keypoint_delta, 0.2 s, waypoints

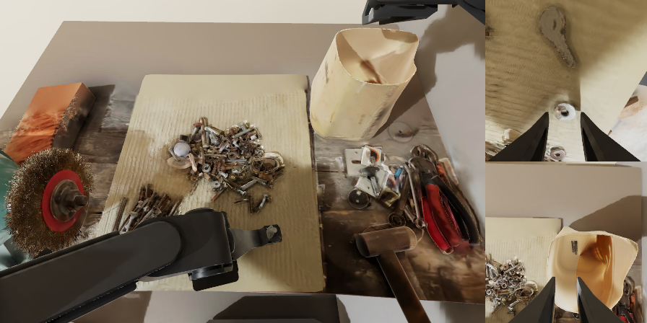R 194 242 344, -1 90 44, 100 0 3, 22. L -41 486 44, 1 100 2, 22 2 -98, 34. Camera 507, 1 91 42, 100 -1 0

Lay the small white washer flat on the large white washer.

R500500500495500500504500500 L501502496502499492499501502
